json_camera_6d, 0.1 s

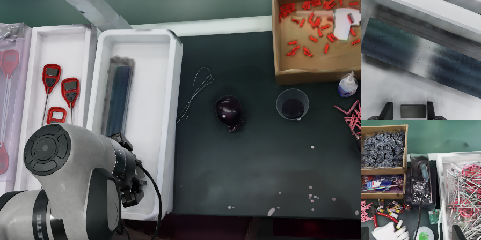R 556 20 463, 23 -31 92, 97 1 -24, 89. L -85 107 931, 24 20 95, -25 -93 26, 41. Camera 985, -25 -20 -95
{"right": {"position": [0.556, 0.020, 0.463], "rotation": [-0.064, -0.952, -0.300, 0.970, 0.012, -0.242], "gripper": 0.089}, "left": {"position": [-0.085, 0.107, 0.931], "rotation": [-0.937, 0.300, 0.179, -0.250, -0.933, 0.257], "gripper": 0.041}}

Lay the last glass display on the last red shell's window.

{"right": {"position": [0.556, 0.020, 0.463], "rotation": [-0.064, -0.952, -0.300, 0.970, 0.012, -0.242], "gripper": 0.089}, "left": {"position": [-0.084, 0.104, 0.933], "rotation": [-0.936, 0.300, 0.185, -0.247, -0.932, 0.264], "gripper": 0.004}}
